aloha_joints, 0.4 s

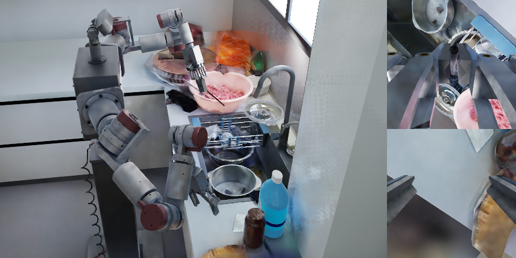R joints 135 -26 -87 -123 85 130 13, 310 -474 305, 29 -2 -96, 61 -76 21, 82. L joints -4 67 -35 -104 -84 102 48, 394 159 446, 26 -34 -90, -54 72 -43, 7. Camera 110 -1551 1405, 11 82 -56, 99 -14 0
[-0.076, 1.178, -0.610, -1.809, -1.467, 1.775, 0.837, 0.09, 2.355, -0.450, -1.525, -2.152, 1.479, 2.270, 0.230, 0.99]

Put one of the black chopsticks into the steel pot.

[0.016, 1.408, -0.496, -1.586, -1.275, 1.597, 0.862, 0.00, 2.355, -0.450, -1.525, -2.152, 1.479, 2.270, 0.230, 0.99]
